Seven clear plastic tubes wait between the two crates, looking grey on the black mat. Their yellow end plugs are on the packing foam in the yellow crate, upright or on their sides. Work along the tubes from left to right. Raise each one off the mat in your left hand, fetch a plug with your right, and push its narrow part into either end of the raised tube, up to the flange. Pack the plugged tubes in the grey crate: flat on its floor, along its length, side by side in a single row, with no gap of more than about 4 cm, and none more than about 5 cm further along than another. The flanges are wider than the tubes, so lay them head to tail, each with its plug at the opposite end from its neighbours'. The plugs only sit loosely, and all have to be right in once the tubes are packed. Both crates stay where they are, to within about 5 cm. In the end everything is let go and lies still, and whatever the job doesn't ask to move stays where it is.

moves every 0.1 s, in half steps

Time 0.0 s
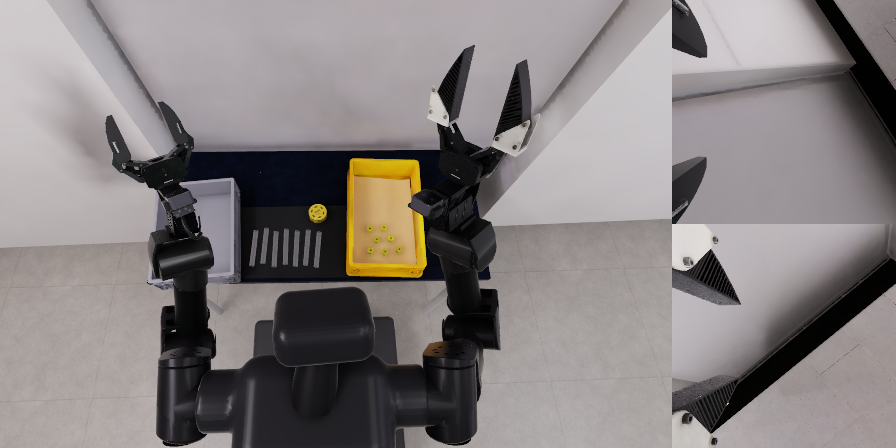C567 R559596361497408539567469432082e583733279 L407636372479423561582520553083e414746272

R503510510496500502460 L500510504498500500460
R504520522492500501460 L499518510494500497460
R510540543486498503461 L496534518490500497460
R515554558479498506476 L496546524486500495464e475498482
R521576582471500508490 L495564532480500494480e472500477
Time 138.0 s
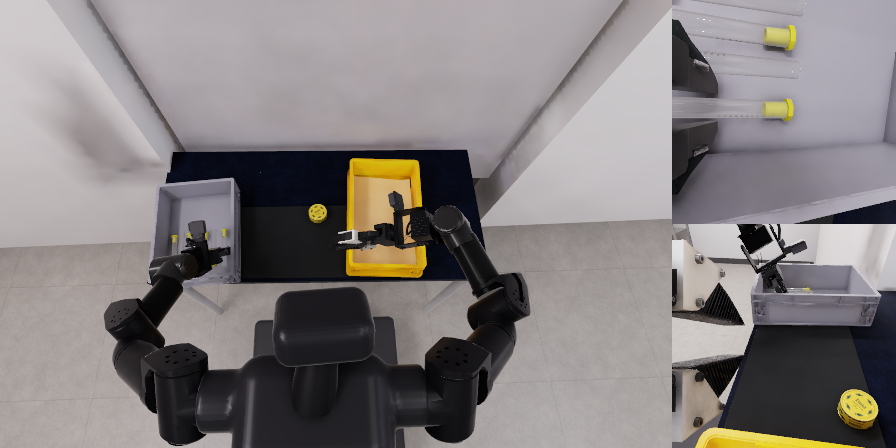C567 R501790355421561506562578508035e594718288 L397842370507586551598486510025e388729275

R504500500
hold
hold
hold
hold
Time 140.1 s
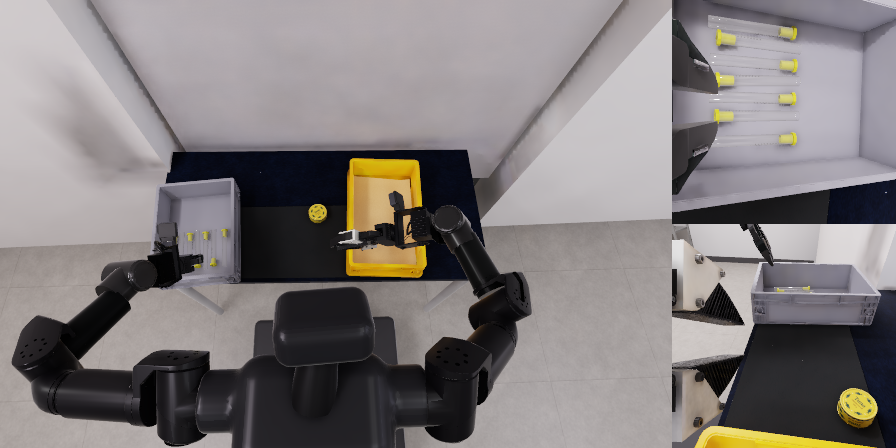C567 R501790355421562506562578509035e595718288 L383804349496588547599498511025e364699255

L483480464497502506500
L496492482
L497500494
hold
hold
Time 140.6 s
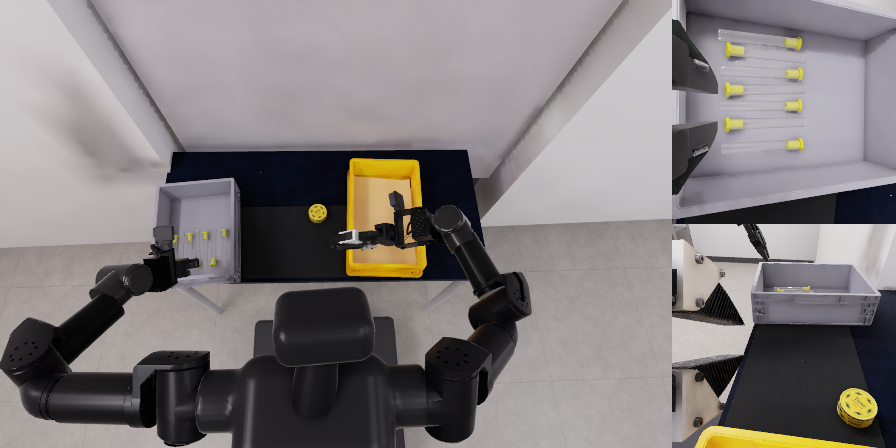C567 R501790355421562506562578509035e595718288 L382802346495589546599500510025e363695253

hold
hold
hold
hold
hold
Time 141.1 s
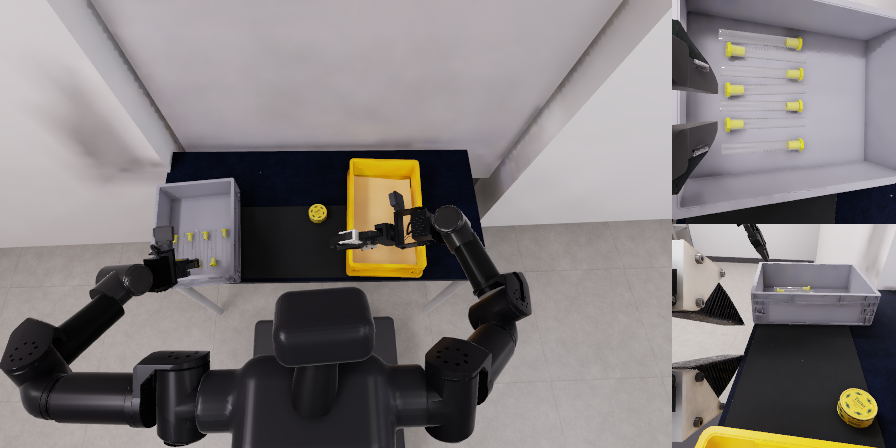C567 R501790355421562506562578509035e595718288 L382803345495589546599500510025e363695253

hold
hold
hold
hold
hold
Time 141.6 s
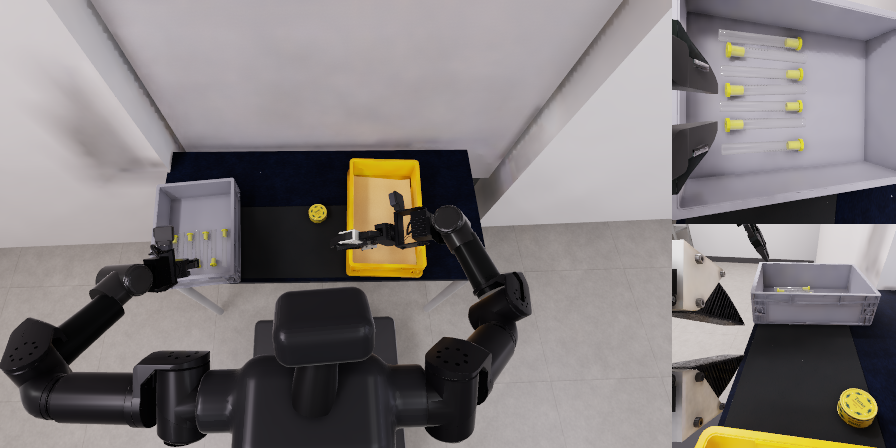C567 R501790355421562506562578509035e595718288 L382803346495589546599500510025e363695253

done
